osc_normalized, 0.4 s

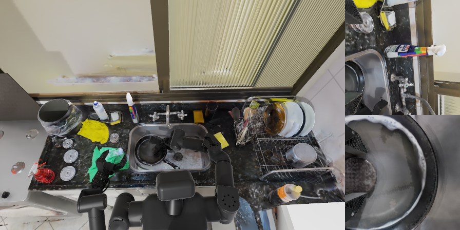R 476 123 40, 12 48 -87, 97 -24 0, 68. L 370 331 316, 91 -27 -30, -28 -96 1, 108. Camera -93 9 1408, 55 -2 -84, -4 -100 0

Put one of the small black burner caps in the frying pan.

[-0.004, 0.001, -0.007, -0.002, -0.001, 0.002, 0.10, 0.000, 0.000, 0.000, 0.000, 0.000, 0.000, -1.00]
